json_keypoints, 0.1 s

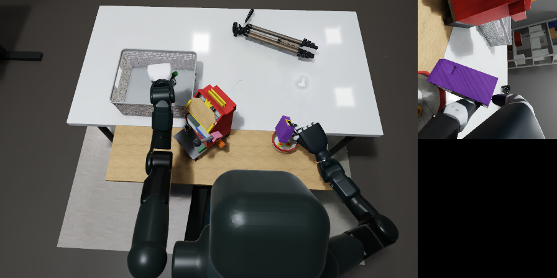R 491 -242 177, 65 68 -34, 40 7 91, 9, tips -32 67 212, -23 95 205, -28 67 143, -46 80 131, -69 90 130. L 666 228 248, 53 -18 -83, 80 45 41, 17, tips 8 75 217, 2 113 213, 16 73 152, 34 84 140, 58 94 142. Camera 22 49 1137, 39 3 -92, 3 -100 -1
{"right": {"points": [413.2, -324.0, 217.1, 485.1, -242.8, 163.8, 496.6, -240.8, 189.9], "thumb": [-31.6, 67.2, 212.2], "index": [-22.8, 94.6, 205.4], "middle": [-27.9, 66.7, 143.1], "ring": [-45.7, 79.9, 130.7], "little": [-69.2, 89.8, 130.0]}, "left": {"points": [602.3, 249.8, 348.1, 680.2, 236.2, 255.9, 650.9, 219.7, 241.0], "thumb": [8.4, 74.5, 217.5], "index": [2.3, 112.9, 213.3], "middle": [15.7, 73.0, 152.5], "ring": [34.1, 84.2, 140.4], "little": [58.2, 94.3, 142.3]}}

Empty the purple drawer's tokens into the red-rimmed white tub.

{"right": {"points": [409.7, -344.1, 190.8, 484.3, -256.2, 156.1, 492.2, -258.0, 174.3], "thumb": [-31.6, 67.0, 212.3], "index": [-22.8, 94.7, 205.4]}, "left": {"points": [602.3, 251.4, 348.5, 673.7, 234.3, 253.1, 657.8, 225.3, 244.9], "thumb": [8.1, 74.1, 217.6], "index": [2.3, 113.1, 213.3], "little": [58.1, 94.3, 142.2]}}
